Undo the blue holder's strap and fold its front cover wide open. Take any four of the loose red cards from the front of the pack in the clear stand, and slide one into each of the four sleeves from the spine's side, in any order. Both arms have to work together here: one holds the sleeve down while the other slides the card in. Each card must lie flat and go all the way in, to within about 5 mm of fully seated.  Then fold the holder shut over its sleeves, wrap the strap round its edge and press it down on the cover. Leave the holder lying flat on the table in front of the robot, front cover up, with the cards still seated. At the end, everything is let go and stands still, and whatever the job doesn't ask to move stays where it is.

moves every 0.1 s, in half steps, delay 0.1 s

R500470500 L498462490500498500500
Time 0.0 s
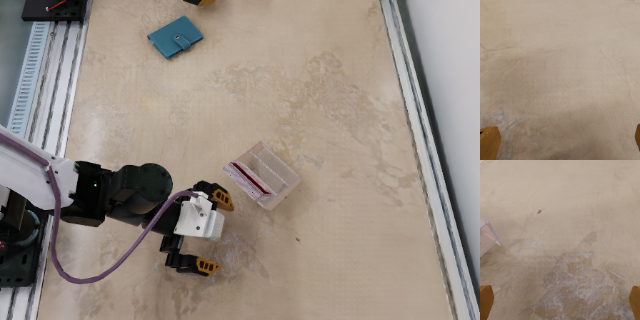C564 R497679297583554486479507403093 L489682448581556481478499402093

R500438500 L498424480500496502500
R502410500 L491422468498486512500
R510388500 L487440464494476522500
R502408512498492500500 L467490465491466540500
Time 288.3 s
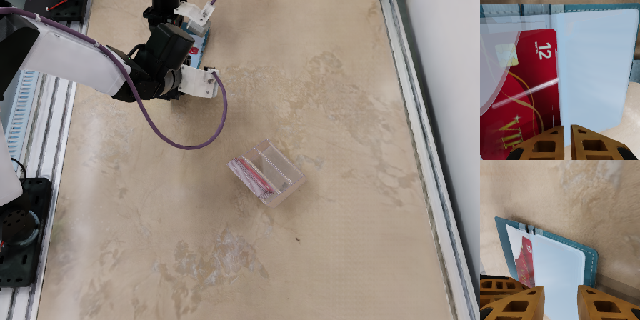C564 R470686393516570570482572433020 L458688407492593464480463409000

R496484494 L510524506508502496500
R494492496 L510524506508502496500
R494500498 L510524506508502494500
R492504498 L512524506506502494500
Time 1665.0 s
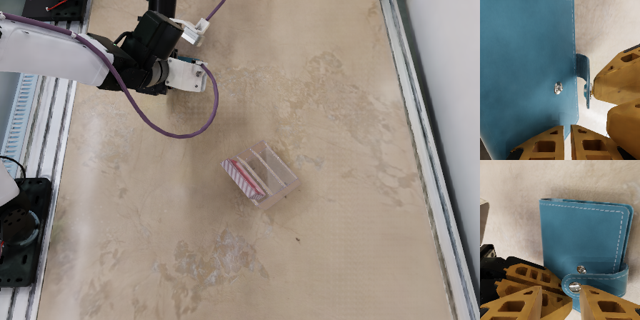C564 R464680391511574566483567428024 L454686392487567427485426434000

R510514492494504496500 L506518514508496502500
R506516490494504496500 L506518514508496502500
R504514490494502496500 L506518514508496502500
R506514490494504496500 L506518514508496502500
R506514490494504496500 L506518514508496502500
R506514490494504496500 L506518514508496502500
R506514490494504496500 L506518514508496502500
R506514490494504496500 L506518514508496502500
R506514490494504496500 L506518514508496502500
R504514490494504496500 L506518514508496502500
R504514490 L506518514508496502500
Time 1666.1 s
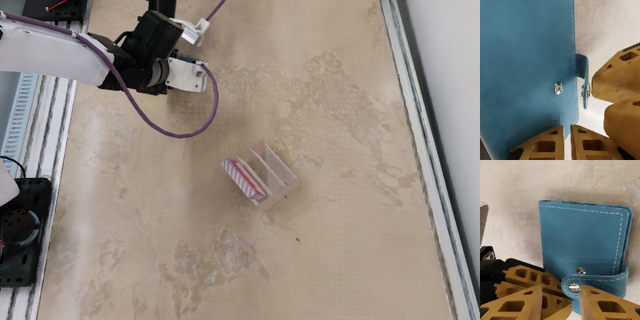C564 R464681391512574566483567427024 L454686392487567427485426434000

R502512490 L506518514508496502500
R502512490 L506518514508496502500
R500510490 L506518514508496502500
R498510490 L506518514508496502500
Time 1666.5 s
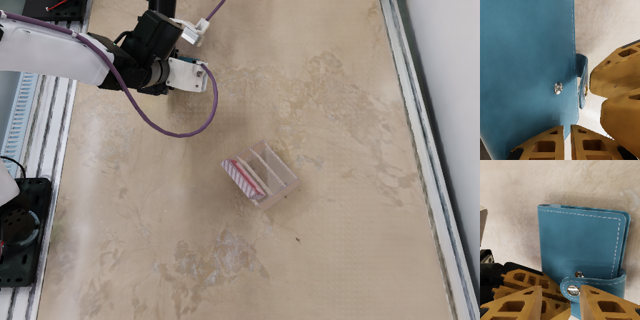C564 R465681390513575565483566427024 L454686392487567427485426434000

R498510492 L506518514508496502500
R498510492 L506518514508496502500
R498510492 L506518514508496502500
R498510492 L506518514508496502500
R496508492 L506518514508496502500
R496508492 L506518514508496502500
R496504494 L506518514508496502500
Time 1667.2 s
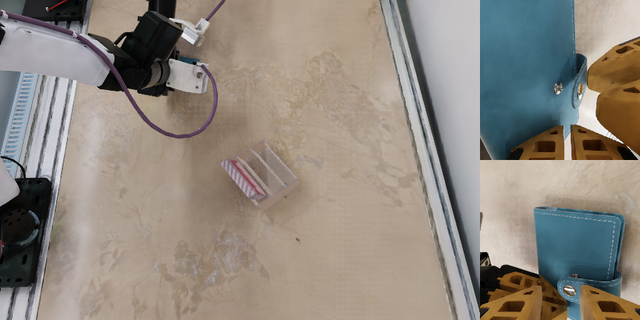C564 R465682390514576564483565426024 L454686392487567427485426434000

L506518514508496502500
R498496500 L506518514508496502500
R498496500 L506518514508496502500
R498496500 L506518514508496502500
R498496500 L506518514508496502500
R498496500504498500489 L506518514508496502500
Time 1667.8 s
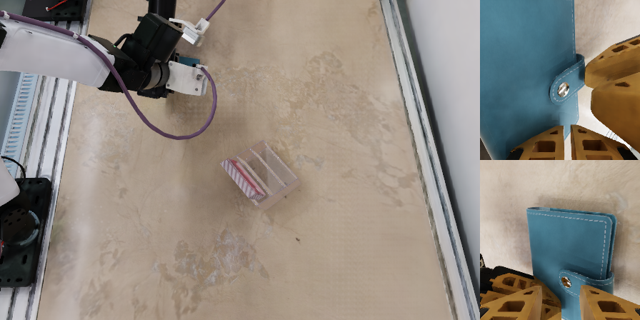C564 R465683389514576563483565426024 L454686392487567427485426434000

R498498498504496500489 L506518514508496502500
R498498498504496500489 L506518514508496502500
R500494502506496500495 L506518514508496502500
R500494504506496498490 L506518514508496502500
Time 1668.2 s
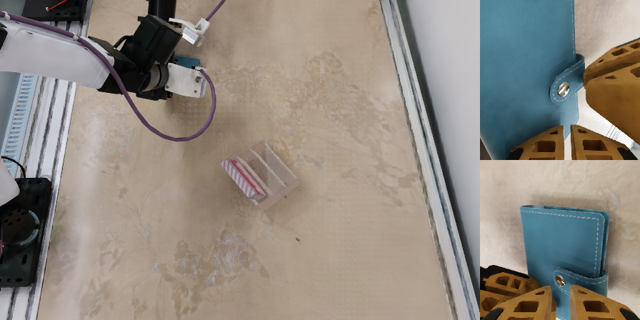C564 R464684389514577563482564425008 L454686392487567427485426434000

R500496504504496498494 L506518514508496502500
R504496508 L506518514508496502500
R506494514504498498500 L506518514508496502500
R510492520 L506518514508496502500
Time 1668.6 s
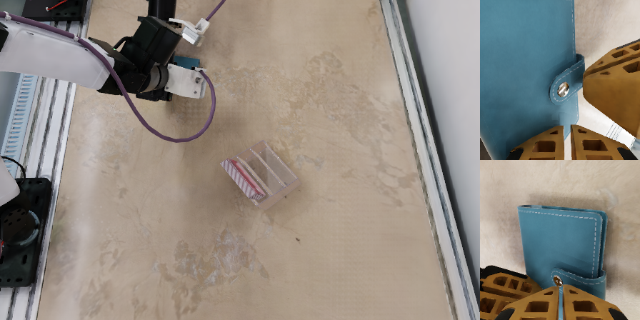C564 R464685388514577562482564425000 L454686392487567427485426434000

R512486522506500496500 L506518514508496502500
R514482522506500496500 L506518514508496502500
R512482520506500496500 L506518514508496502500
R508484516504498498500 L506518514508496502500
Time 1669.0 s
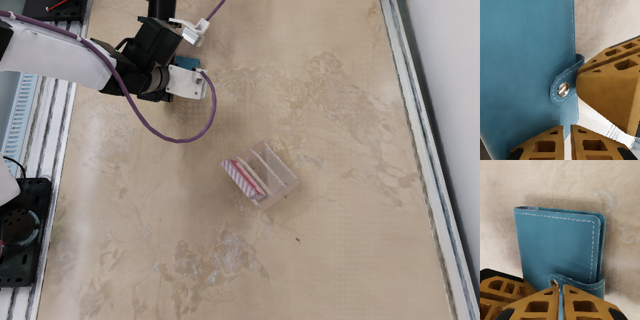C564 R464685389514577563482564425000 L454686392487567427485426434000

R502486512 L506518514508496502500
R502484512 L506518514508496502500
R502484512 L506518514508496502500
R502484512 L506518514508496502500
R502484512 L506518514508496502500
R502484512 L506518514508496502500
R502486512 L506518514508496502500
R504486512 L506518514508496502500
R506486508 L506518514508496502500
R506486508 L506518514508496502500
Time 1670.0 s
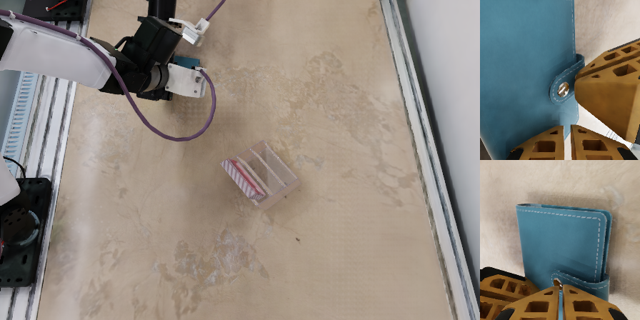C564 R464685390513577563483564425000 L454686392487567427485426434000

R506488506 L506518514508496502500
R506488506 L506518514508496502500
R506488506 L506518514508496502500
R506488506 L506518514508496502500
R506488506 L506518514508496502500
R506488506 L506518514508496502500
R506488506 L506518514508496502500
R504490506 L506518514508496502500
R502494502 L506518514508496502500
R500496500 L506518514508496502500
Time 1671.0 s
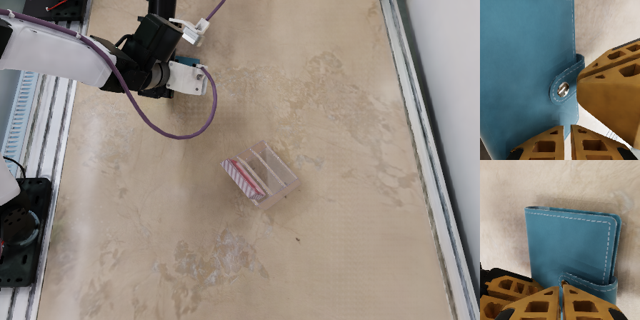C564 R465684390514576564483565426000 L454686392487567427485426434000

L506518514508496502500
L506518514508496502500
L506518514508496502500
R500506500 L506518514508496502500
R500514500 L506518514508496502500
R500520500 L506518514508496502500
R500526500 L506518514508496502500
R498532498 L506518514508496502500
R498534496 L506518514508496502500
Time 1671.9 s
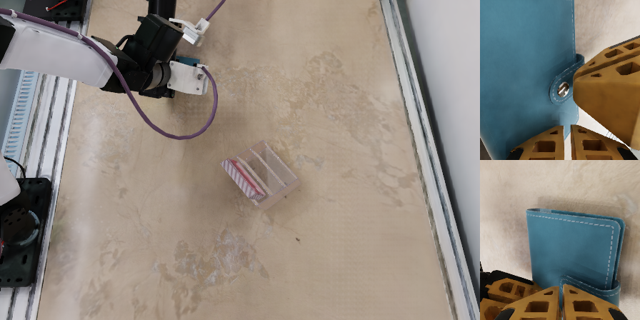C564 R465685391514575564484566426000 L454686392487567427485426434000

R496534496 L506518514508496502500
R494538494498502504500 L506518514508496502500
R492536492 L506518514508496502500
R488536488496502506500 L506518514508496502500
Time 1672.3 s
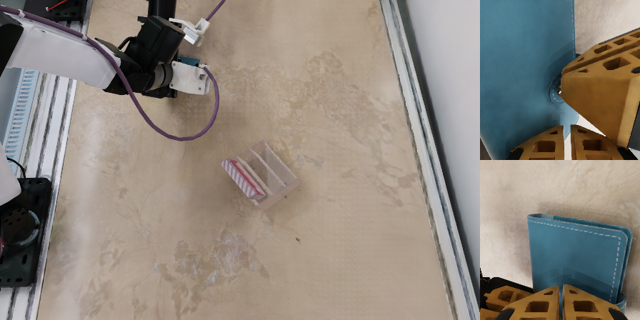C564 R466685392515574565485567427000 L454686392487567427485426434000

R486532486494500506500 L506518514508496502500
R486528486494498506500 L506518514508496502500
R486528486494498506500 L506518514508496502500
R486530486494500506500 L506518514508496502500
R486530486494500506500 L506518514508496502500
R486530486494500506500 L506518514508496502500
R486530486494500506500 L506518514508496502500
R486530486494500506500 L506518514508496502500
R488530486494500506500 L506518514508496502500
R486528486494500506500 L506518514508496502500
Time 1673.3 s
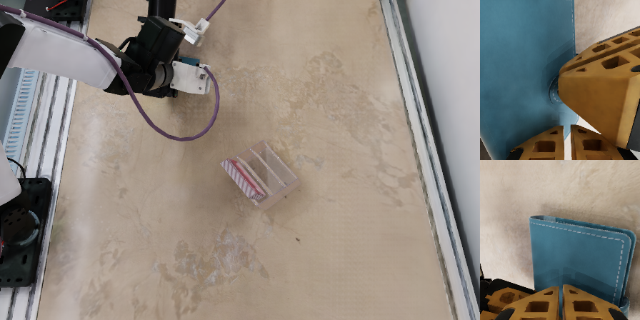C564 R466685392516574566485568428000 L454686392487567427485426434000

R481546472486500510500 L506518514508496502500
R473562459480502514500 L506518514508496502500
R473564457480502514500 L506518514508496502500
R465574451476502518500 L506518514508496502500
R461582443472502521500 L506518514508496502500
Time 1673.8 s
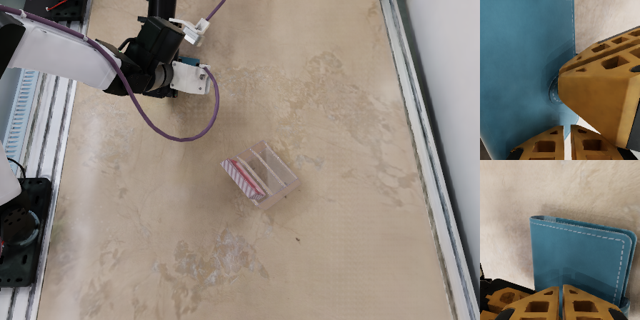C564 R466685393516573566485568428000 L454686392487567427485426434000

R459584443470502521500 L506518514508496502500
R457590439468504523500 L506518514508496502500
R455594435466504523500 L506518514508496502500
R453598431464504525500 L506518514508496502500
R451602429464504525500 L506518514508496502500
R451602429464504525500 L506518514508496502500
R451602429464504525500 L506518514508496502500
R453594435466504525500 L506518514508496502500
R457588441470502523500 L506518514508496502500
R457588441470502523500 L506518514508496502500
R457588441470502523500 L506518514508496502500
R457588441470502523500 L506518514508496502500
R457588441470502523500 L506518514508496502500
R457588441470502523500 L506518514508496502500
R457588441470502523500 L506518514508496502500
R457588441470502523500 L506518514508496502500
R457588441470502523500 L506518514508496502500
R467564457476500518500 L506518514508496502500
R477540472484500514500 L506518514508496502500
R480530480488498512500 L506518514508496502500
R490508492494498508500 L506518514508496502500
R500486504500496502500 L506518514508496502500
R496472496498498504500 L506518514508496502500
R492458488494498506500 L506518514508496502500
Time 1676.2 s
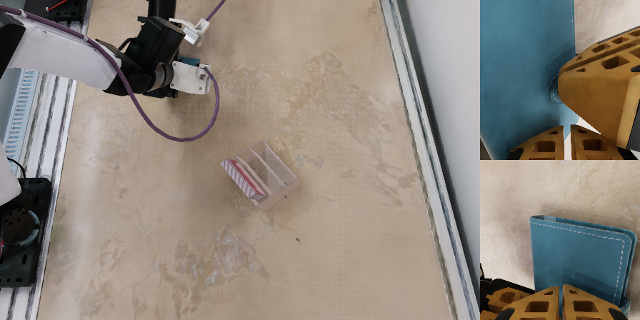C564 R466685392515574566485568428000 L454686392487567427485426434000

R490440480496498506514 L506510512510494502500
R491420472498498502509 L504502508512494502500
R487412456502496500540 L504490508512494502500
R485414442504496500539 L504476508510494502500
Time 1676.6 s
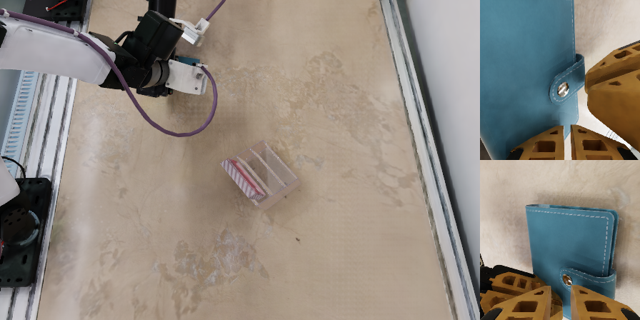C564 R464681389513577562482564425018 L454686392487567427485426434000

R487436444502496500526 L506474508510494502500
R477446432500494502540 L506454512506494500500
R465452419498492504540 L508432512500496500500
R467462433498492504525 L512416526498498498524
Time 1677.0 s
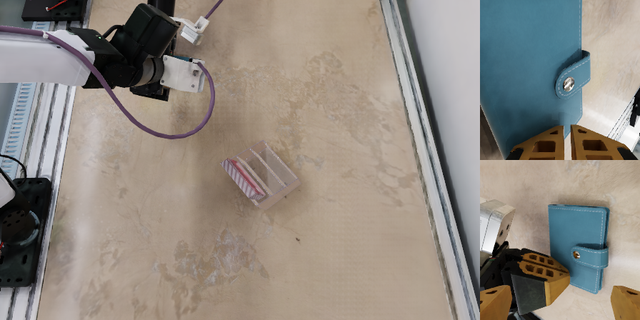C564 R464670381515576564482566427077 L454685393487570430487429431000

R475472460500492502506 L517412540498500498524
R480488486500492502500 L517420562500498500540
R486496492500494502500 L509430568502500502535
R490492496 L499440564502502502523
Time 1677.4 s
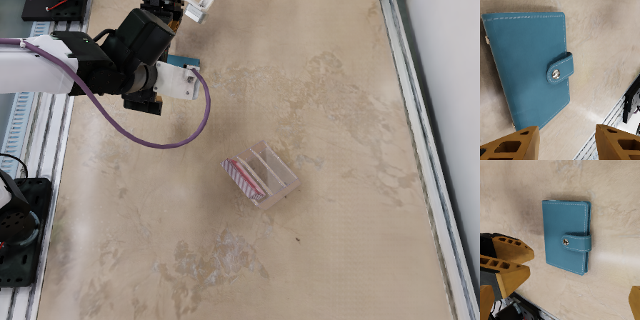C564 R463667376515576563482565426092 L458676399490571430486430430044

R492492496 L495446554502504502540
R492492496 L493450546502504502535
R492492496 L495454538502504500519
R492492496 L495458532
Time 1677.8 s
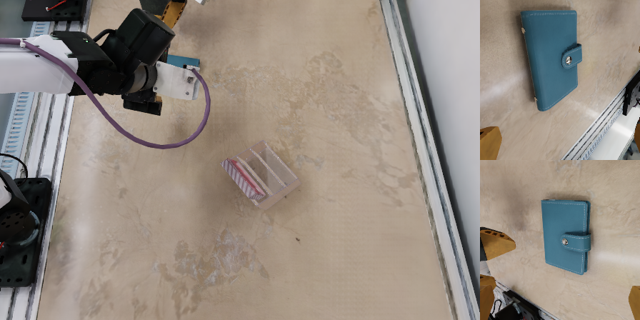C564 R463667376515576563482565426092 L458672407488572432487431429092

R492492496 L497462528
R492492498 L498462526
R496492498 L502462524502500500500
R498490498 L502462524
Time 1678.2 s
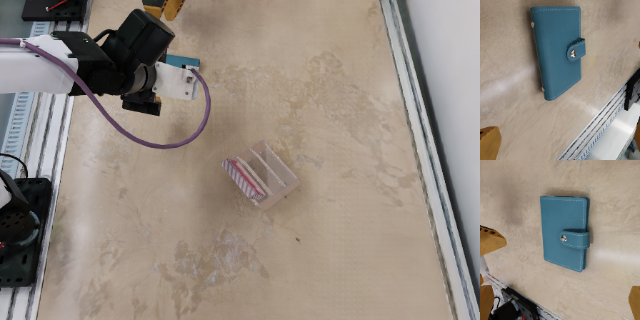C564 R462667376513576563483565426093 L458671411487573432486431429093

R498490498 L500464520
R500490498 L498470516
R500490498 L496472510
R500490498 L498474506
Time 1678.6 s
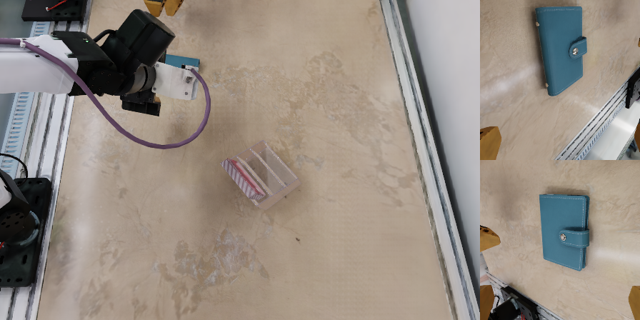C564 R462667376512576563483564425093 L459669413487573433485432428093

R500490498 L500474502496496500500
R500490498 L502474502
R500490498 L502474502
R500492498 L502474502
R500496498 L500474502
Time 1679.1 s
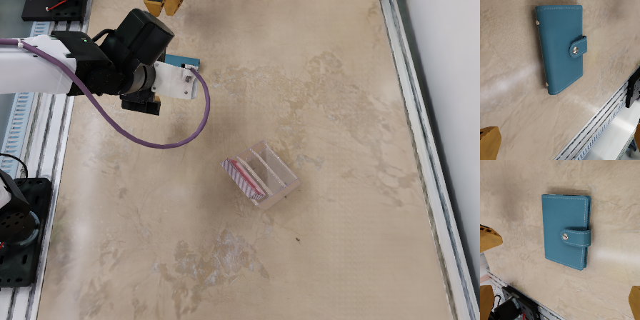C564 R462666375513576564484565426093 L458670413487573433485432428093

L500474502
L500474502
L500474502
L500474502
L500474502
L500474502
L500476500
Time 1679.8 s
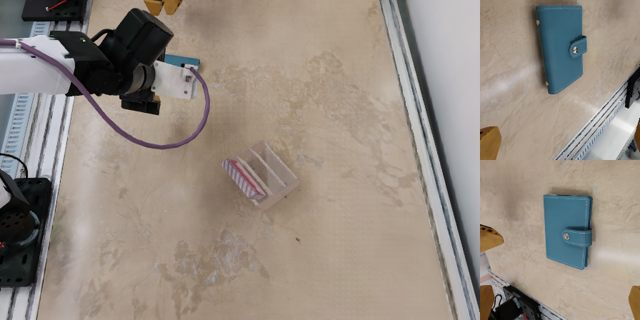C564 R462666375513576564484565426093 L459669413487573433485432428093

L500484498
L498492496
L498496496
L498496496
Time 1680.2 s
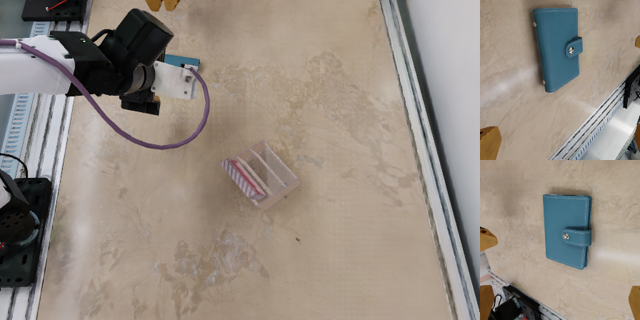C564 R462666375513576564484565426093 L459667414488573433485432428093

L500496496
L500496496
L500496496
L500496496
L500496496
L500496498
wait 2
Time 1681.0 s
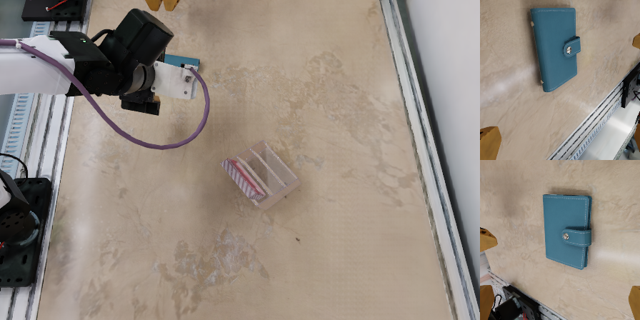C564 R462666375513576564484565426093 L459666413488573432486431429093

hold
hold
hold
hold
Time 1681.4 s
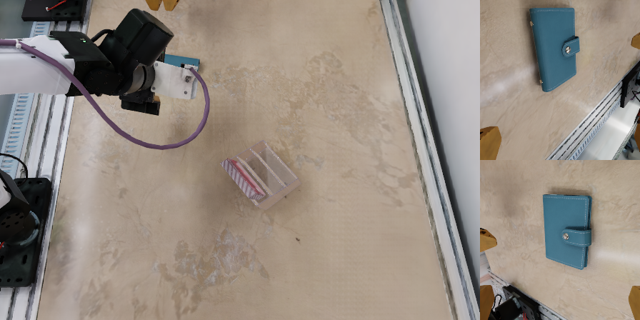C564 R462666375513576564484565426093 L459666413488572432486431429093

hold
hold
hold
hold
